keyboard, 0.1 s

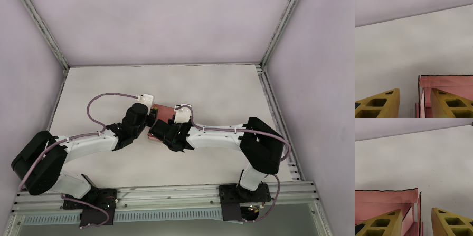R 34 746 469, 20 44 88, 97 0 -22, 26. L -110 743 512, 25 45 86, 96 2 -29, 27. Camera 900, 1 85 53, 100 -1 0

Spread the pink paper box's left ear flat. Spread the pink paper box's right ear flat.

R> x9 L> r2 w1 x10
